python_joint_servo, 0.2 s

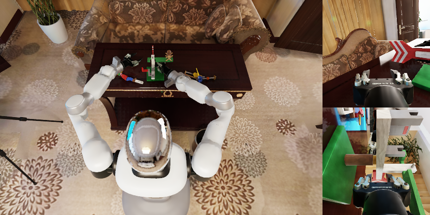R joints 17 65 -82 61 1 8 28, 779 48 87, 70 71 0, 0 0 100, 42. L joints -12 -55 59 -47 -72 -7 24, 839 159 57, 76 -60 -23, -64 -75 -14, 63. Camera -162 -37 1054, 49 1 -87, 3 -100 1
right.servo_j([0.305, 1.139, -1.428, 1.061, 0.017, 0.140, 0.484])
right.gripper.move(0.042)
left.servo_j([-0.204, -0.961, 1.028, -0.825, -1.261, -0.117, 0.412])
left.gripper.move(0.063)

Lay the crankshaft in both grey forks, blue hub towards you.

right.servo_j([0.306, 1.137, -1.427, 1.061, 0.021, 0.128, 0.481])
right.gripper.move(0.045)
left.gripper.move(0.065)
